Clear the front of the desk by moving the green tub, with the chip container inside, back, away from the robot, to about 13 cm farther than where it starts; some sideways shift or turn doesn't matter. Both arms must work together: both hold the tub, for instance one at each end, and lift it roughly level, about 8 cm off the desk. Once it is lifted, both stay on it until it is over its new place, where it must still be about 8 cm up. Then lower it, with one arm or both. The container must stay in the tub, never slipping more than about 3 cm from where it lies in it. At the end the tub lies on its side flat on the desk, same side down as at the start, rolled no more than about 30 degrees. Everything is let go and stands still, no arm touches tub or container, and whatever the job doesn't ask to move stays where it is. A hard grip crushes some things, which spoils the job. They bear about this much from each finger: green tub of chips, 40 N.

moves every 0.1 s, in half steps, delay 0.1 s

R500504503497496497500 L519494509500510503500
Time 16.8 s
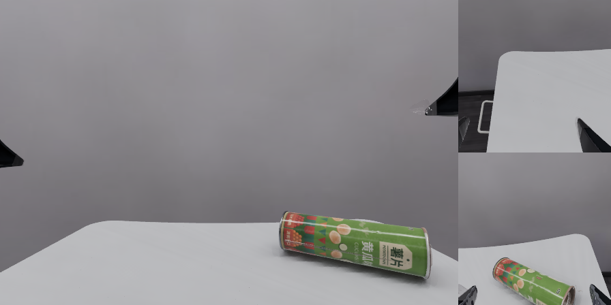C502 R560493318488520597598518509088 L430503322512537592599500487088

R500508506495492493500 L536490516500522506500
R499512510492484488500 L567474530506540511500
R496512513492478482500 L589462542509552514500
R495512514492472479500 L600460547511560515500
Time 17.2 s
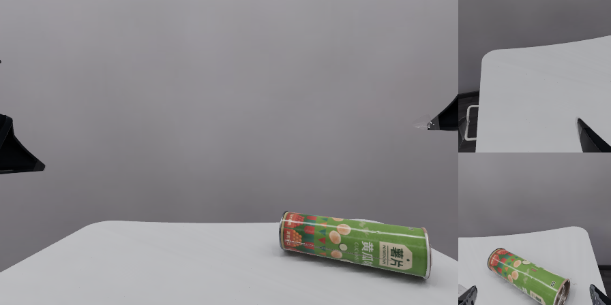C502 R561498320484530594598512513088 L440504326528542586594505467088

R495512517490468478500 L600464547512560516500
R495512520490468475500 L602474545512562516500
R494512519492468476500 L602482543509562516500
R495514520493468475500 L600488541509562516500
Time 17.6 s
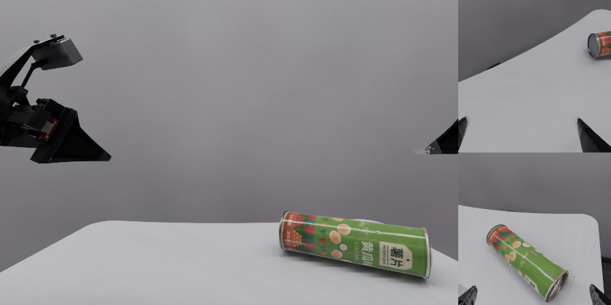C502 R561503322474541587596504527088 L457501334551544574578513439088

R498516520490468475500 L600496538508562515500
R498516520490468475500 L600504536507562517500
R498520517489468474500 L598512534505562515500
R498526514487468475500 L597520530504562517500
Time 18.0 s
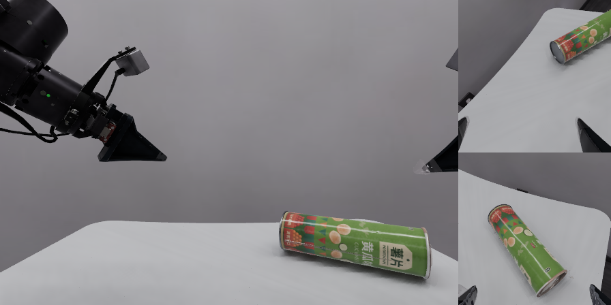C502 R561507325465553577589493545088 L475501342570549552548522415088

R501526514484470475500 L595526529504562517500
R499526513484470475500 L595532526502562518500
R499528513486470477500 L592538526501562517500
R501530511483470477500 L590542522501562517500
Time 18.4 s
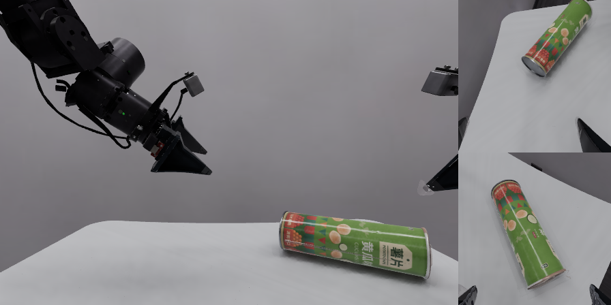C502 R562513328461566565578486561088 L494507350578557526511527404088

R503530511483470477500 L588546522499562516500
R503530511483470474500 L580546515498558514500
R503530508483470474500 L571544510498554514500
R503526508485474478500 L555536504498544511500
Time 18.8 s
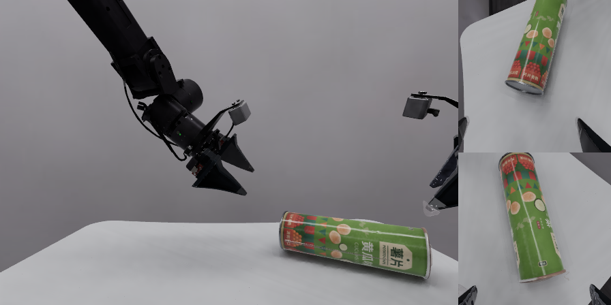C502 R563518331461578550563483576088 L511516357576566499475528407088

R503524505486478482500 L544528499496534507500
R501518501488484487500 L527518497495524503500
R500512500491488489500 L518508495496516502500
R500506497494492495500 L509500490496510499500
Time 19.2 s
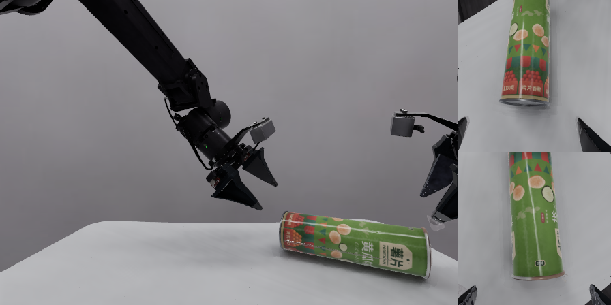C502 R564523333465585539551483584088 L518523359569570485455525414088

R500502494 L507494490497506497500
R500500494 L504494490
L504492493
L504492493
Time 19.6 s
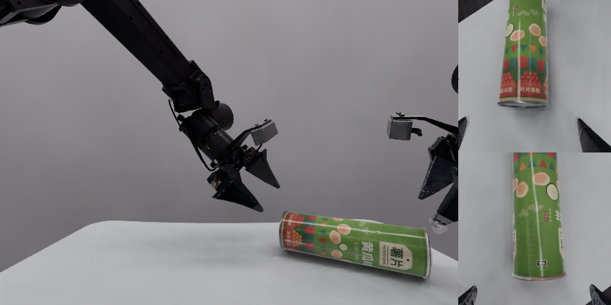C502 R564523332465586537549483586088 L519523359569571484454525415088

L504492493
L504494493
L503496494
hold
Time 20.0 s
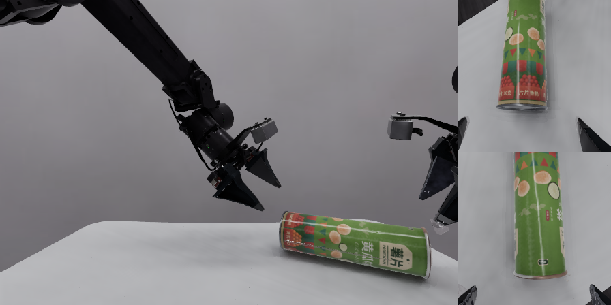C502 R564523332465586536549484586088 L519523358569570482454525415088

hold
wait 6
R497534516 L527530506
R493568532 L553564510500502500500
R488584537 L565590502
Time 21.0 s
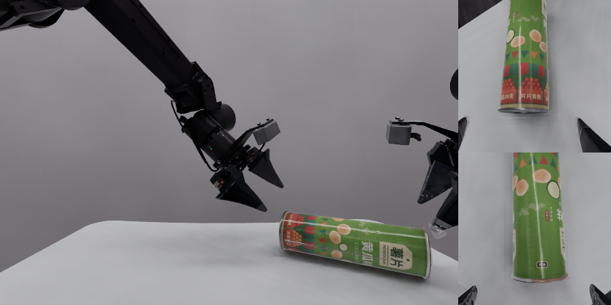C502 R563529334464586535548485586088 L524526359570569482453527416088

R485582535 L556596494
R487562526 L540568501
R493546520 L527548506
R498522511503502497494 L512526508501496501494
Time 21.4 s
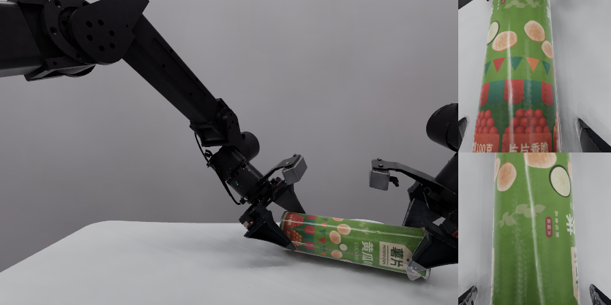C502 R560541339463586536548484586088 L533540357570568480452525416088

R502510507503502497494 L503516508501498501494
R503504503501502499487 L499510507500498503487
R503504500500502497487 L497510506500498503487
R501504499499502499487 L496512502500498503487
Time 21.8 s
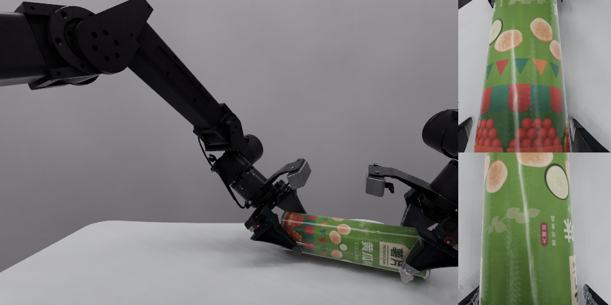C502 R560542340464586537548483586075 L534540358570568480452525416076

R503504497499502499487 L496512502500498503487
R501504499499500499487 L496510504500498503487
R501504499499500499494 L496508504502498504487
R501504499499500499494 L497508503502498504494
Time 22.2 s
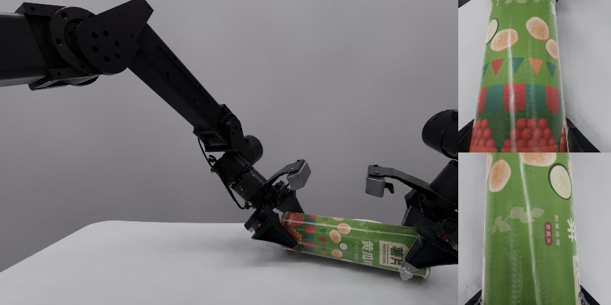C502 R560542340464586537548483586069 L534541358570568480452525416069

R503504497500500497494 L497508503500498503494
R503504497500500497504 L497508503500498503494
R501504499 L497506503500498503504
R503502500 L497506503
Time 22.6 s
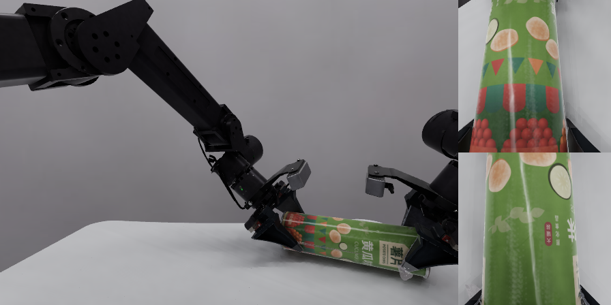C502 R560542340464586537548483586069 L534541358570568480452525416069

R501502499 L496506502
R503504497 L496506502
R501502499 L497506503
L499506501
L499504501
R501462499 L496464502
R501420499 L497424500
R500386500 L496384502
R496370507504498504500 L495364506
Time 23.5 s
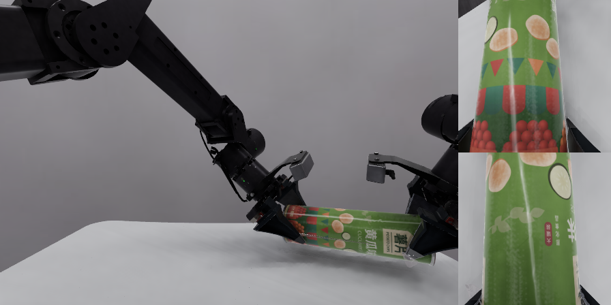C502 R561534339467587535549484586069 L534534357570569480451525416069

R496418502 L493412502
R494466497 L493462496
R496492496 L494490495
R497492500 L494490497
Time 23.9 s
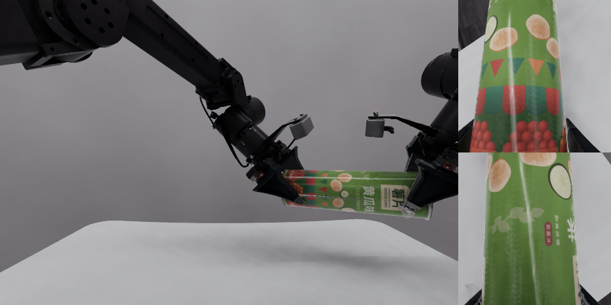C502 R560522340466587536549483586069 L534521358569570481452525416069

R497492500 L496488499
R497492503 L497488500
R497492503 L496488502
R499492504 L496488502
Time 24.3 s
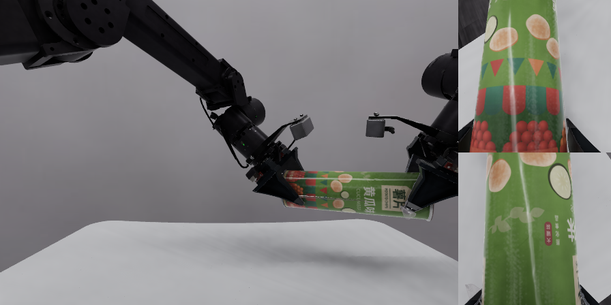C502 R560522339465587536549484586069 L534521357569570480451524416069

R499494504 L497490503
L499494501
hold
hold
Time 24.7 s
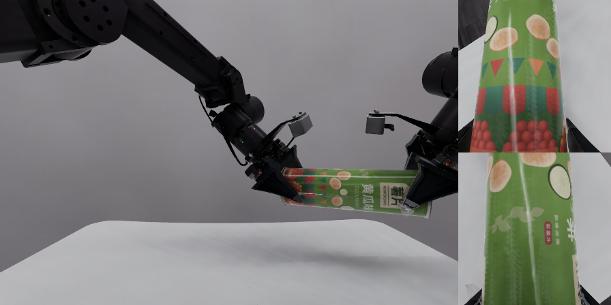C502 R560521339464586536549484586069 L534520358569570481452524416069

R504498522501492499500 L499496513500492500500
R507498546501484499500 L497496527500484500500
R509498577501470499500 L496496547500472500500
R512502594499464499500 L496500555500464500500
R513502603499460499500 L499500558500460500500
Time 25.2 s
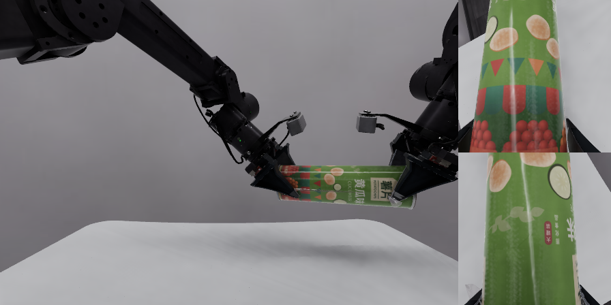C502 R561520353458586530534484593069 L532520366572569492466525409069

R514504601499460499500 L502500558500462500500
R513504600499462499500 L503500556500462500500
R511504599499462499500 L506502554499462499500
R513510573497470497500 L509508541499470499500
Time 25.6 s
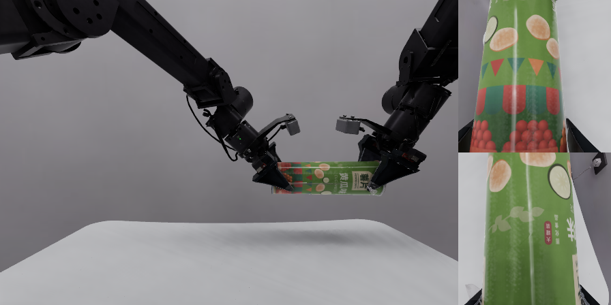C502 R562520374451585519508482598069 L531519379570570513492526404069

R513514549496478496500 L511512526497480497500
R511544521496490496500 L510542509497490497500
R509572502 L510568501
R508592497 L510590498
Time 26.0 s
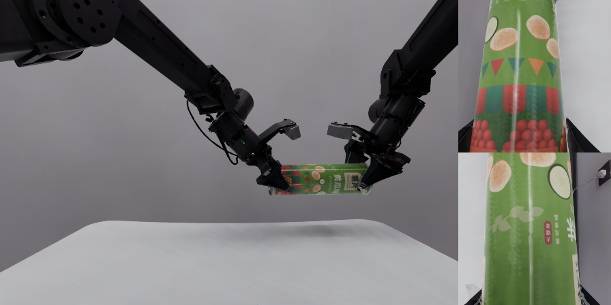C502 R563524381449585514499483599069 L531523383569570518500525403069

R507596498 L510594498
R506576500 L507572501
R506556500 L506554500
R506534500 L506532500
